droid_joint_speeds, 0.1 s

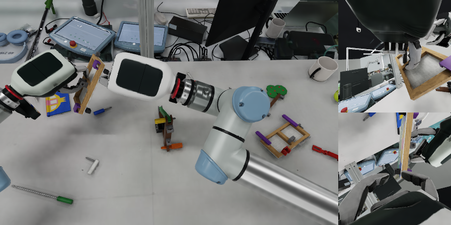R joints 41 -47 95 -169 -100 -165, 625 112 291, 65 52 -55, -13 80 59, 26, tips 24 109 203, 29 147 205, 11 102 144, -14 105 142, -31 108 141. L joints -46 -107 -102 -14 79 118, 695 223 208, 46 -47 -75, 58 -48 66, 13, tips -28 104 208, -30 132 208, -15 98 148, 10 103 143, 26 109 141. Camera 189 -13 804, 52 -6 -85, -5 -100 4

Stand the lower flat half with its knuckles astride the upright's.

[-0.10, 0.13, -0.04, -0.11, 0.19, -0.02, 0.66, 0.000, 0.000, 0.000, 0.000, 0.000, 0.000, 0.000, 0.000, 0.000, 0.000, 0.000, 0.000, 0.000, 0.000, 0.000, 0.01, 0.00, 0.01, 0.00, 0.00, 0.01, 1.00, 0.000, 0.000, 0.000, 0.000, 0.000, 0.000, 0.000, 0.000, 0.000, 0.000, 0.000, 0.000, 0.000, 0.000, 0.000]
